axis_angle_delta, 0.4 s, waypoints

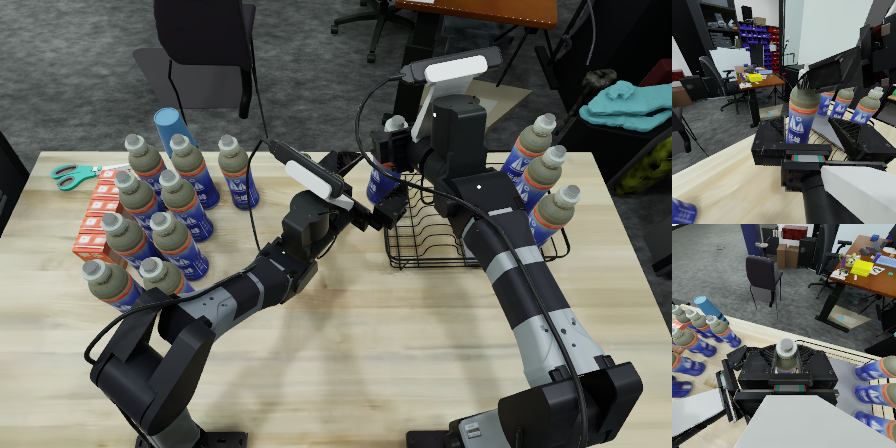R 493 -120 333, 86 27 -44, 31 -95 1, 38. L 454 -97 265, 76 -65 0, -65 -76 1, 92. Camera -2 -5 848, 50 -2 -86, -1 -100 1

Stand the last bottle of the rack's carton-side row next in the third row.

right position: 0.1 0.1 -0.2; rotation: -0.62 0.72 0.30 0.4; gripper: 0.0
left position: 2.3 -1.7 0.1; rotation: 0.97 0.21 0.07 0.4; gripper: 9.2
